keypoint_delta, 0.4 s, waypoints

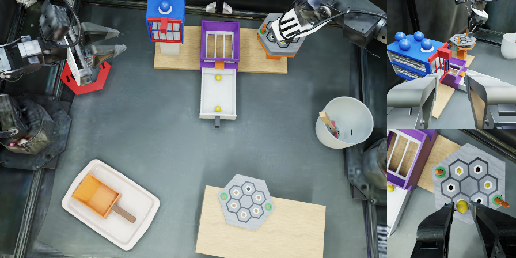R 244 764 483, -15 94 31, 90 0 43, 17. L -151 646 393, 87 27 40, 42 0 -91, 29. Camera 916, 1 96 30, 100 -1 0

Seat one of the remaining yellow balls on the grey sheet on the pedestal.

R500508500506500502495500497 L500500500502500496498500504
